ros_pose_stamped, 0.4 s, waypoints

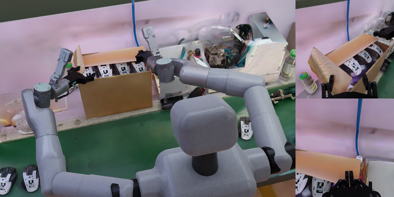R 699 21 301, 90 16 -41, 17 -98 0, 2. L 641 273 301, 67 -66 -34, -70 -71 0, 69. Camera -497 292 1440, 63 -16 -76, -24 -97 0
right_pose: {position: {x: 0.6992, y: 0.0208, z: 0.3009}, orientation: {x: -0.835, y: -0.072, z: -0.543, w: 0.048}}
right_gripper: {position: 0.0019}
left_pose: {position: {x: 0.6411, y: 0.2729, z: 0.3007}, orientation: {x: 0.758, y: -0.310, z: 0.530, w: 0.217}}
left_gripper: {position: 0.0694}

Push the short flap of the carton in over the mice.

right_pose: {position: {x: 0.6846, y: 0.0151, z: 0.3121}, orientation: {x: -0.834, y: -0.073, z: -0.544, w: 0.049}}
right_gripper: {position: 0.0150}
left_pose: {position: {x: 0.6465, y: 0.2532, z: 0.2918}, orientation: {x: 0.757, y: -0.311, z: 0.531, w: 0.219}}
left_gripper: {position: 0.0700}
